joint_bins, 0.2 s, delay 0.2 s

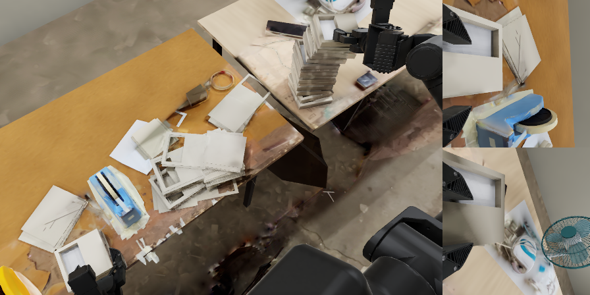R joints 16 -75 -42 -95 -101 48 -44, 500 -685 263, 69 -48 -55, -57 -82 0, 60. L joints 12 37 0 -137 57 53 32, 456 239 46, 82 -9 -56, -12 -99 0, 84. Camera 127 78 948, 38 -29 -88, -61 -79 0

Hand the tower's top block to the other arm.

126 126 126 129 124 131 125 46 128 128 147 111 156 146 143 200
